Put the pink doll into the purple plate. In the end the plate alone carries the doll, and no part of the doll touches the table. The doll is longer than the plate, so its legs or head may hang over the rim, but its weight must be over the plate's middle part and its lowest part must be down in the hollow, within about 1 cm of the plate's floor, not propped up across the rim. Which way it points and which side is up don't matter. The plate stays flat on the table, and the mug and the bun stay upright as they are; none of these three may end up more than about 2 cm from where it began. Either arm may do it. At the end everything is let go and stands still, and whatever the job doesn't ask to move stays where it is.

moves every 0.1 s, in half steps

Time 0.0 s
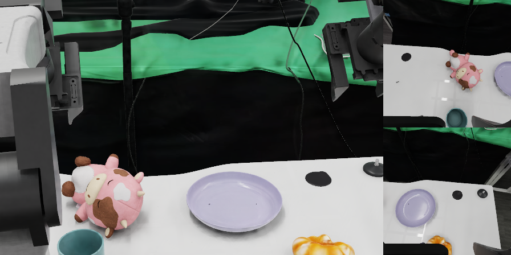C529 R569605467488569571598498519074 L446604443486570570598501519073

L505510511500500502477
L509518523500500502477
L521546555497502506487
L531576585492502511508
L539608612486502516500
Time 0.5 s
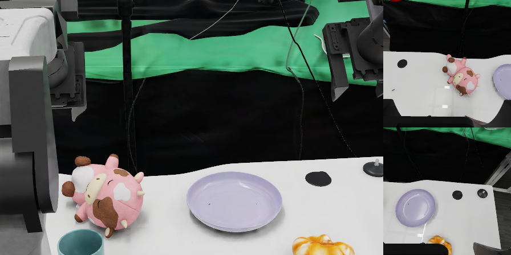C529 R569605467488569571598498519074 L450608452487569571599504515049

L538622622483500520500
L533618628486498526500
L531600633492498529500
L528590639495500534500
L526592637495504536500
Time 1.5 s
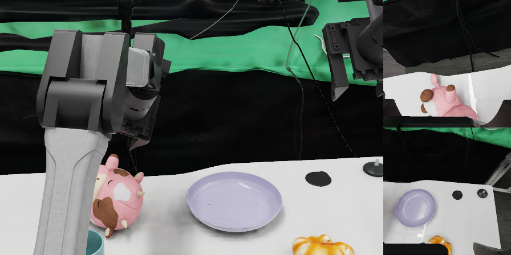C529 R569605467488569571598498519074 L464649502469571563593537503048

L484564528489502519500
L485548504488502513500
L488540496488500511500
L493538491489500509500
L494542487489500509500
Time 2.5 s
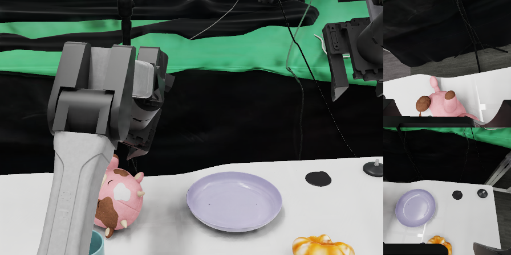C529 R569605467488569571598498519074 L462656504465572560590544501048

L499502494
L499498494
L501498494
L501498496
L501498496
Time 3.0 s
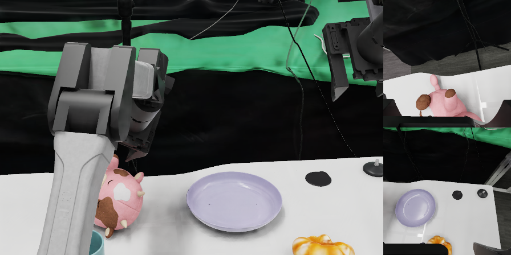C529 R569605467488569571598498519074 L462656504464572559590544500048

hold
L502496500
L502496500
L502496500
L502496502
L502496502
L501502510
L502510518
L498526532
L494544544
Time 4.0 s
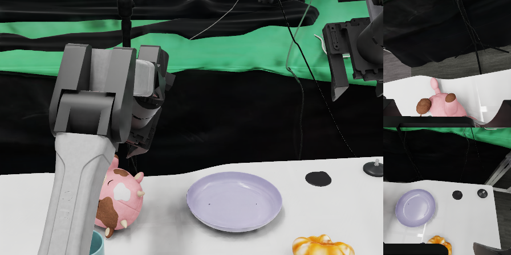C529 R569605467488569571598498519074 L462656507464571561590544501048

L486562541
L483568534
L479556523
L477540521
L482524514
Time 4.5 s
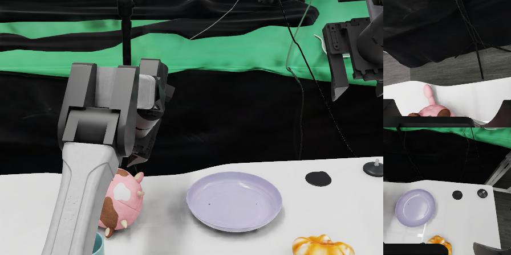C529 R569605467488569571598498519074 L461664512463572559589545500048

L488514511
L493514505
L495516505
L495516505
L495516505
L496516503499500496460
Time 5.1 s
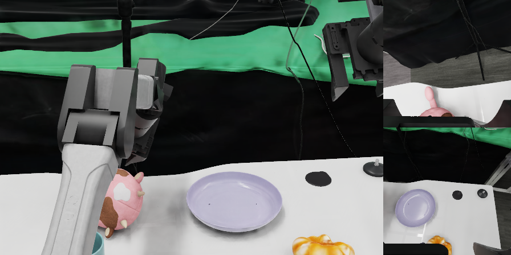C529 R569605467488569571598498519074 L460665513463571560589545501042

L496514501499500496460
L500510500499502496465
L502504500500502498486
L504504501500502498488
L504504501500500498488
L502504500500500498488
L502504500
L502504500
L502504500
L502504500
L502502500
hold
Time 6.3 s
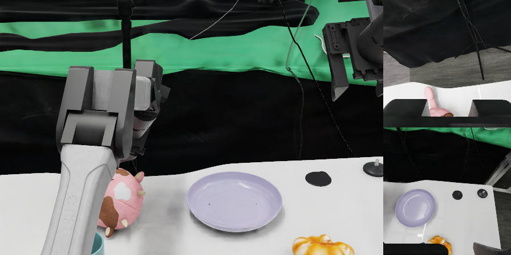C529 R569605467488569571598498519074 L459666513464572559590544500013

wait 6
L502492498
L502482500
L502452498
L502422498500502500490
L537394493501514504490
L570370491505526507490
L609368484507544511490
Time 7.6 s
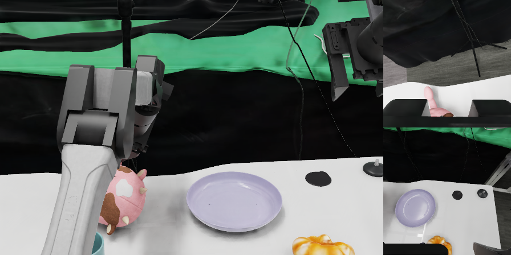C529 R569605467488569571598498519074 L463663512468575558590543493013

L648360481510560513490
L664372480514572514490
L659390487516574514490
L640408495520574515490
L625416501522572513490
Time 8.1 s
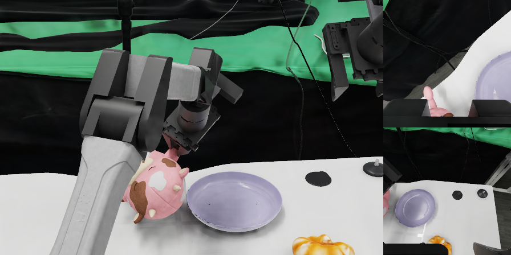C529 R569605467488569571598498519074 L495657506494576565576546454013

L621416500522574513490
L625408503525574511490
L637404504527576510490
L651406500527578508490
L660418495525576507490
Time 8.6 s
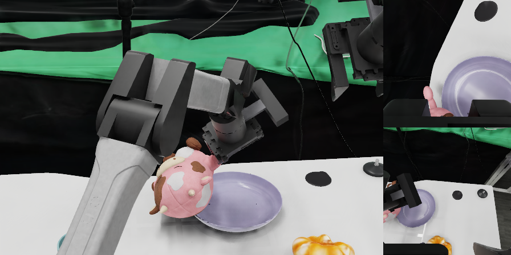C529 R569605467488569571598498519074 L517658502519575563547549427013

L662428496525572507490
L641446503526558505490
L615480503519544507490
L568510501513528508490
L534518505509518509490
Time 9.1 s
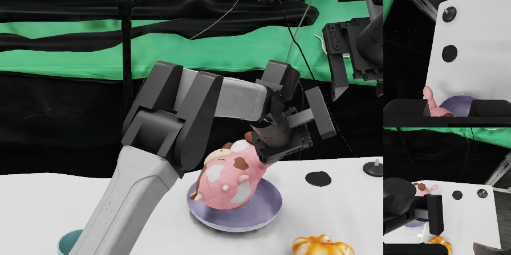C529 R569605467488569571598498519074 L541657499538572558521554419013

L515496508511510506490
L510472515514506504490
L510458517516504500490
L508458517516502500490
L508460517516502500490
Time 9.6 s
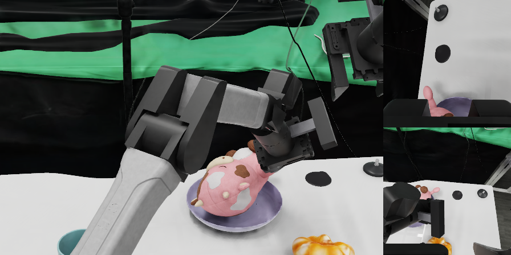C529 R569605467488569571598498519074 L542660499539573556518554418013

L506460515514502502490
L502464512512500502490
L501468510510498501490
L499470510508498501490
L499470508508498501490
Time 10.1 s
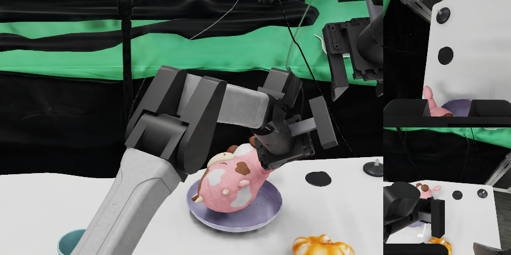C529 R569605467488569571598498519074 L542659500540571558517556419013

L499474506506498501490
L499474506
L501476504
L504476503
L504478503
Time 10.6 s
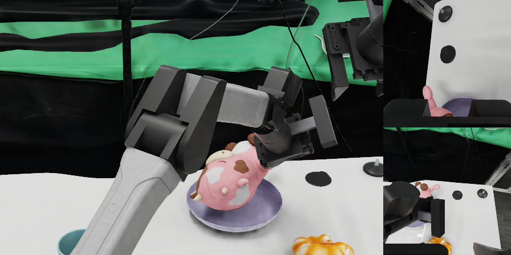C529 R569605467488569571598498519074 L542658501539571559517558420012

L504482501
L504490501
hold
L502506498
L502506498
L502506498
L500504500
L500506500
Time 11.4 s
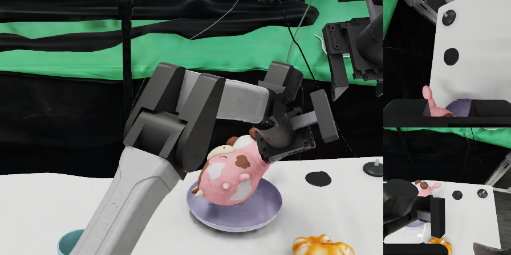C529 R569605467488569571598498519074 L542655501539569560517559421012

L500506498
L498510498
L498510498
L498510498
L499516496496500499490
L499524494494500499490
L499538492490500501490
L499554490484500500490
L499562490484500500490
L496578487484500502490
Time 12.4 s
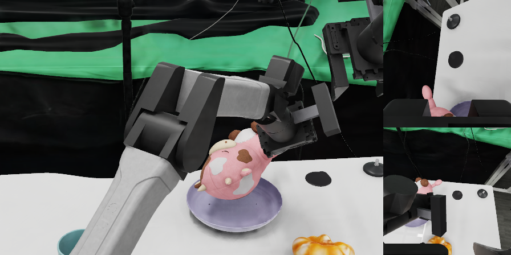C529 R569605467488569571598498519074 L543652503540567562518560422012

L491592481481500504490
L491596481481500504490
L491588481482500502490
L492580483484500502490
L492576483484500502490
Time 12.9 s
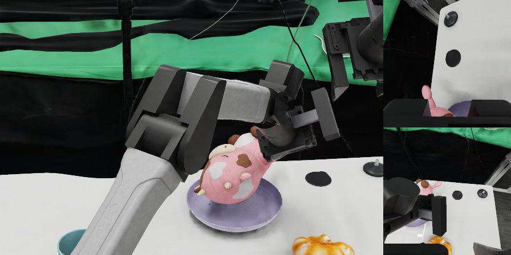C529 R569605467488569571598498519074 L543655502540569561518559422012

L492576483484500502490
L492576483484500502490
L492574483484500502490
L494566483486502502490
L496544487490502501490
L497518492
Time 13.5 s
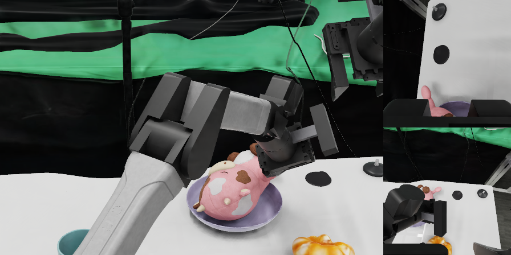C529 R569605467488569571598498519074 L543664500539573556517555418012

L499502496
L497504496
L497502496
L497502496
L495500495
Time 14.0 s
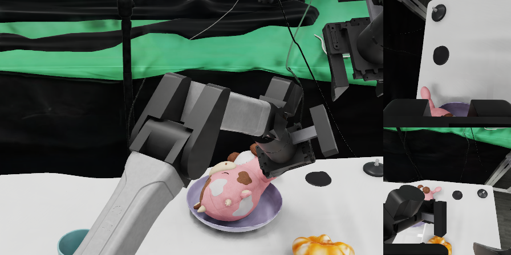C529 R569605467488569571598498519074 L543664500540572556517555418012

L494500497
L495500495
L494500497
L494500497
L494500497
L494500497498498502527
L494498497498498502527
L494500497498498502524
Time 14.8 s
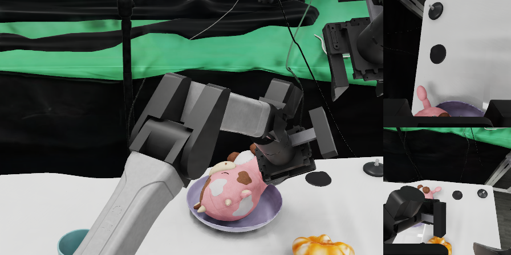C529 R569605467488569571598498519074 L543666499539574554516553417037

L499490504
L505484511506500499500
L507484509506500497500
L507484509506500497500
L507484509506500497500
L501476504506500497500
L496468497506500499500
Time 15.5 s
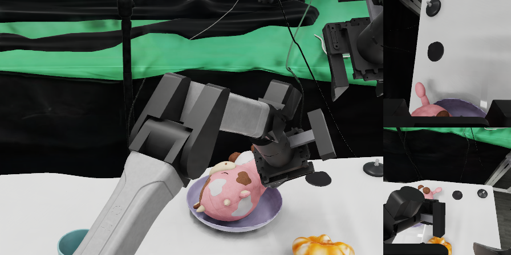C529 R569605467488569571598498519074 L542667498539575554516552416037

L483442479506500499537
L470418466506500497537
L457388458509500495524
L450364463513500494500
L436360469515500492500
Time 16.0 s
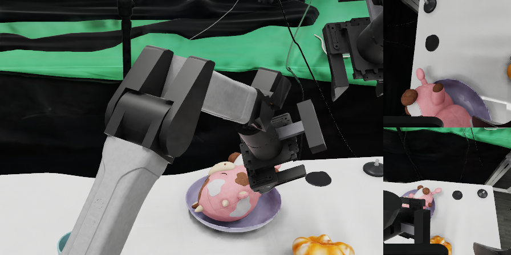C529 R569605467488569571598498519074 L533654487537577552517550415074

L424374468513502494500
L408402465509504495500
L398426464506506499500
L396450466504506501500
L399460468502508502500
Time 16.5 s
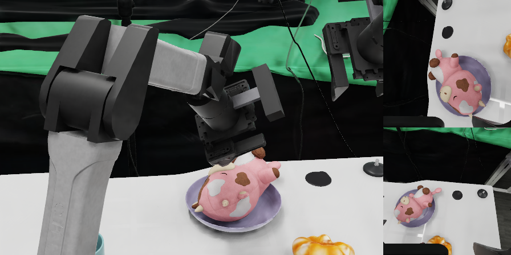C529 R569605467488569571598498519074 L512637481538573557522553418074

L427472476502510502500
L450482479502512502500
L482492483500512502500
L500498486498512502500
L505498491500510502500
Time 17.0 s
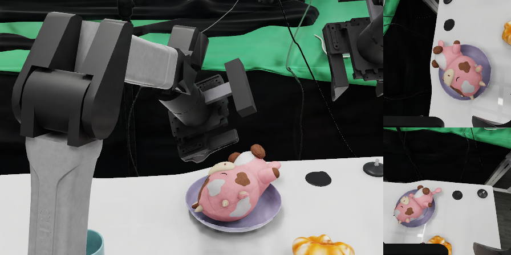C529 R569604467488569571598498519074 L503634478539573557520553418074

L505498493500508502500
L503496494500506502500
L503498494500506502500
L503496494
L503496496
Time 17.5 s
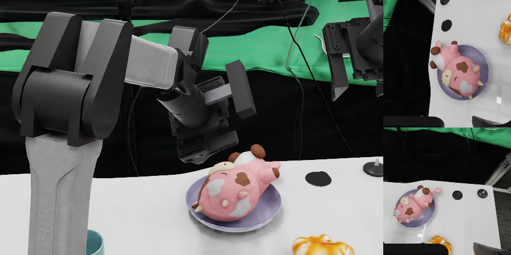C529 R569604467488569571598498519074 L503634478539573555518553417074

L502494498
L502494498
L502496500
hold
hold
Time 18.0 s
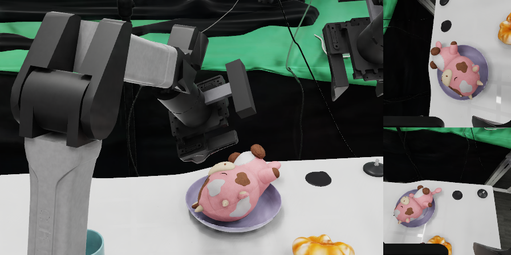C529 R569604467488569571598498519074 L503633478540573555517553417074

hold
hold
hold
hold
hold
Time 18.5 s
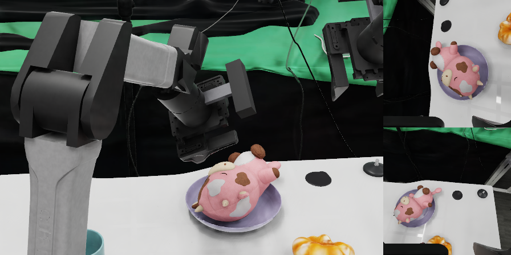C529 R569604467488569571598498519074 L503633478540573555517553417074

hold
hold
hold
hold
hold
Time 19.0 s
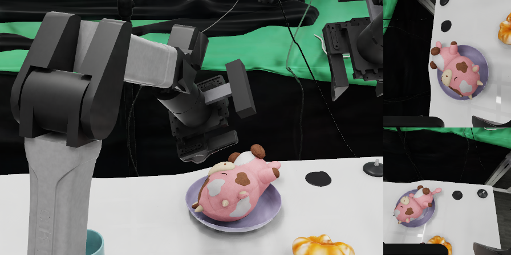C529 R569604467488569571598498519074 L503633478540573555517553417074

done
